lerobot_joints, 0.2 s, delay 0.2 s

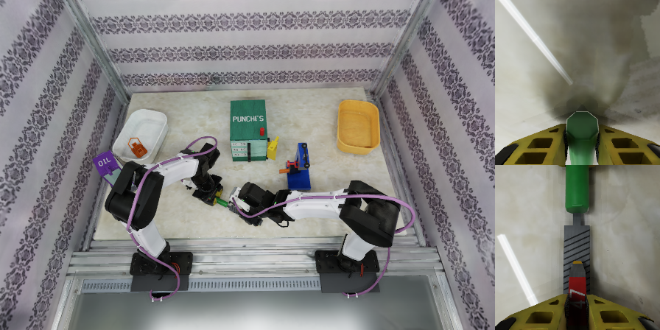R joints 64 94 46 -11 0 1, 167 27 36, 24 46 -86, 89 -46 0, 12. L joints -28 100 55 -46 17 -89, 225 136 17, -14 -24 -96, 88 -48 -1, 19. Camera -162 3 957, 49 1 -87, -1 -100 -2
{"right_j1.pos": 64.2, "right_j2.pos": 94.0, "right_j3.pos": 46.1, "right_j4.pos": -11.1, "right_j5.pos": 0.3, "right_j6.pos": 1.4, "right_grip.pos": 13, "left_j1.pos": -28.2, "left_j2.pos": 100.1, "left_j3.pos": 55.3, "left_j4.pos": -46.5, "left_j5.pos": 16.9, "left_j6.pos": -89.0, "left_grip.pos": 20}

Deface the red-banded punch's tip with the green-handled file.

{"right_j1.pos": 63.8, "right_j2.pos": 83.4, "right_j3.pos": 36.5, "right_j4.pos": -13.4, "right_j5.pos": -0.5, "right_j6.pos": 0.8, "right_grip.pos": 0, "left_j1.pos": -28.2, "left_j2.pos": 100.1, "left_j3.pos": 55.3, "left_j4.pos": -46.5, "left_j5.pos": 16.7, "left_j6.pos": -89.0, "left_grip.pos": 0}
